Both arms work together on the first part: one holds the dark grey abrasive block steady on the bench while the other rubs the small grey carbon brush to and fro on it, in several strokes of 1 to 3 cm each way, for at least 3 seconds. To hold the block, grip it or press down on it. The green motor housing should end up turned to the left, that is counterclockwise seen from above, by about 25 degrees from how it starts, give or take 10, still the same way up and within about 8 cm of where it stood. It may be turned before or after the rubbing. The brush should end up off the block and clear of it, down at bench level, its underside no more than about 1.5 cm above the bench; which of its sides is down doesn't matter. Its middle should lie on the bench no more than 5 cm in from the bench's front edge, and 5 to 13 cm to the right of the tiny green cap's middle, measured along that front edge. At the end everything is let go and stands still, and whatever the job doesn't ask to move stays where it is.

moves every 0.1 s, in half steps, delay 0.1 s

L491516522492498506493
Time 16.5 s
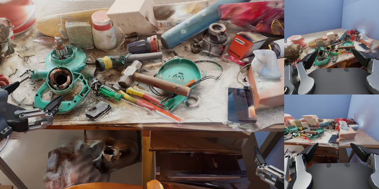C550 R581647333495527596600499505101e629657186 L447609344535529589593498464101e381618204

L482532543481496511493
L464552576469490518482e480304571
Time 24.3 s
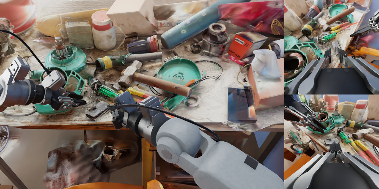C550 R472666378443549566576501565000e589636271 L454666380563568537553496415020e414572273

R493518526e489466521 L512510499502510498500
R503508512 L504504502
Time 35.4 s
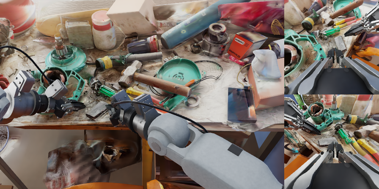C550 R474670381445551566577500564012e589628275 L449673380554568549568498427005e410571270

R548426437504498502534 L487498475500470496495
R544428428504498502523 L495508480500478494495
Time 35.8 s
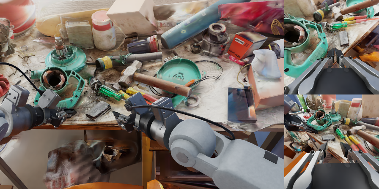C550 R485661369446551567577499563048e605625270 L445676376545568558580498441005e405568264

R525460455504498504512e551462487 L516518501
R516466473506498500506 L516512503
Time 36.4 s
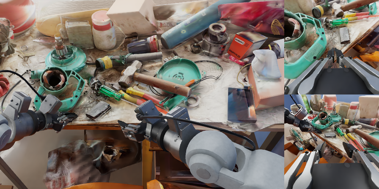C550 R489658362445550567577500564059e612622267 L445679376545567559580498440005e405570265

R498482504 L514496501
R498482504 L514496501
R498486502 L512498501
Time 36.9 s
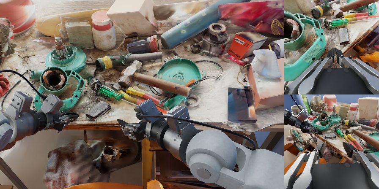C550 R489656362444549567577499564059e612621268 L446679376546567558580498440005e405570265

hold
hold
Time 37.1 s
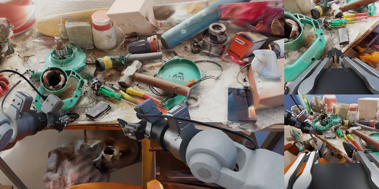C550 R489656362444549567577499564059e613621268 L446679376546567558580497440005e405570265

hold
hold
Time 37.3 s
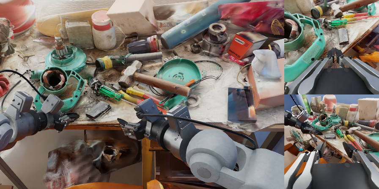C550 R489656362444549567577499564059e613621268 L446679376546567558580497440005e405570265

L500498500500500500514
L500498500500500500512
L496484496500500500509
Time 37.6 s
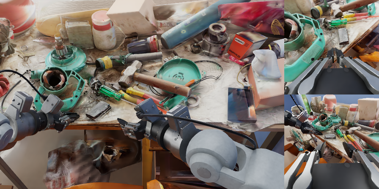C550 R489656362444549567577499564059e613621268 L446679376546567558580497440014e405570265

L492470492
L489456485
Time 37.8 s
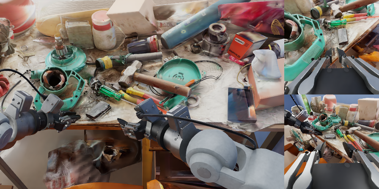C550 R489656362444549567577499564059e613621268 L446676376546567558580497440016e405568264

L485454479
L482434465500500498519
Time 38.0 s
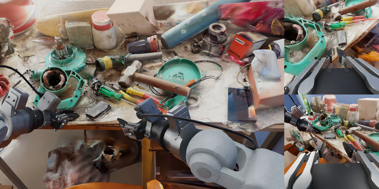C550 R489656362444549567577499564059e613621268 L445672374546568558580497440016e403565260

L477416451500500498519
L479404439502500500538
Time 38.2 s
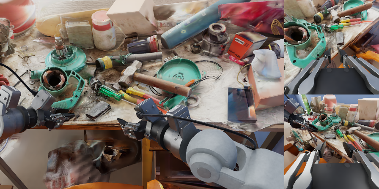C550 R489656362444549567577499564059e613621268 L442665369546568557580497440031e399562253

L486400431502500500528
L493420444502500498528e459486408
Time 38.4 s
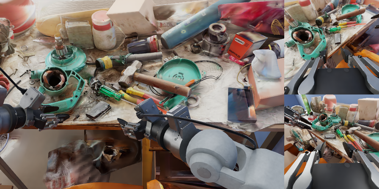C550 R489656362444549567577499564059e613621268 L440655362546568557580497440055e395558243

L496442462502500498515e470500432
L499472480500500498508
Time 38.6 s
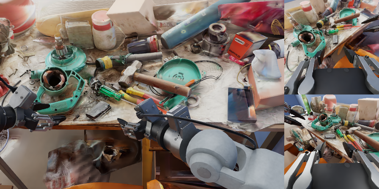C550 R489656362444549567577499564059e613621268 L440649357546568557580497440067e392557237

L502488494
hold
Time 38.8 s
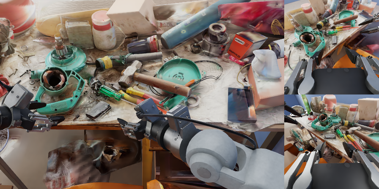C550 R489656362444549567577499564059e613621268 L440648357546568557580497439069e391557235

hold
hold
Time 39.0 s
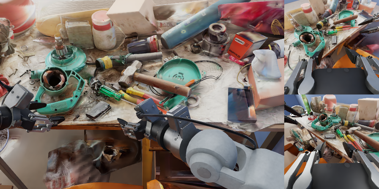C550 R489656362444549567577499564059e613621268 L440648357546568557580497439069e391557235

hold
hold
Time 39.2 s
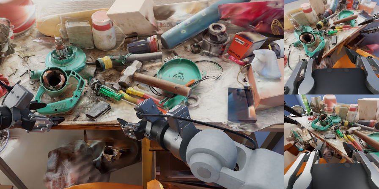C550 R489656362444549567577499564059e613621268 L440648357546568557580497439069e391557235

hold
hold
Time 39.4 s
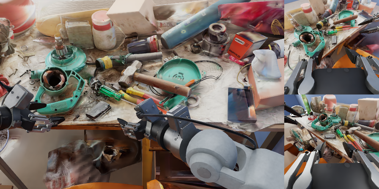C550 R489656362444549567577499564059e613621268 L440648357546568557580497439069e391557235

hold
hold
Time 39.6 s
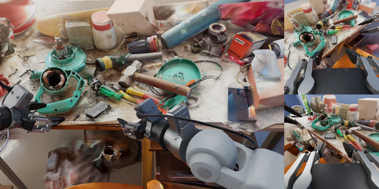C550 R489656362444549567577499564059e613621268 L440648357546568557580497440069e391557235

hold
hold
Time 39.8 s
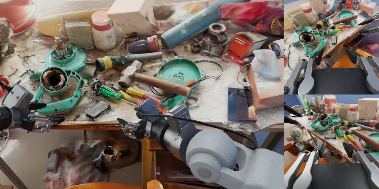C550 R489656362444549567577499564059e613621268 L440648357546567557580497440069e391557235

hold
hold
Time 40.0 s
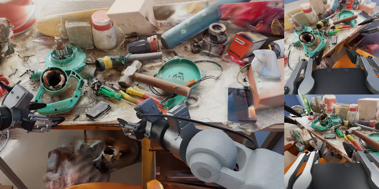C550 R489656362444549567577499564059e613621268 L440648357546567557580497440069e391557235

done
